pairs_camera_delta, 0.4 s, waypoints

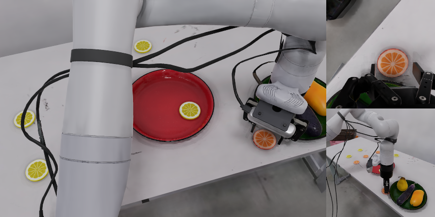R 260 65 773, 5 57 82, -85 -40 33, 67. Camera 707, -4 -58 -81

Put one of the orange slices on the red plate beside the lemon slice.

position x=+1 y=+14 z=+19 rotation rx=-0.2 ry=+0.0 rz=+0.3 grip=-1
